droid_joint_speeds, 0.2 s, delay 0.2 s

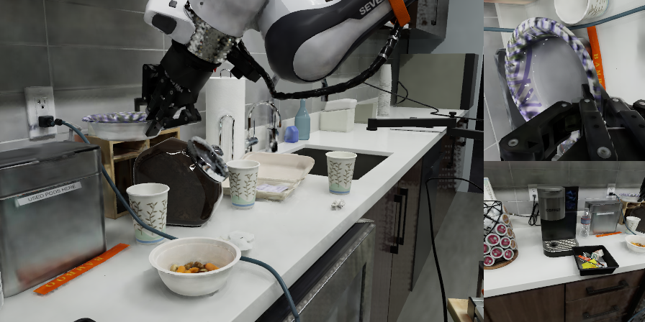R joints 9 -4 -13 -126 -43 156 -32, 653 -65 270, 58 -30 -75, -66 36 -66, 10. Camera 380 620 372, 17 -96 -21, -98 -18 0

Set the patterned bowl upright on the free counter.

[-0.06, -0.20, 0.01, -0.20, -0.14, -0.12, 0.24, 0.88]
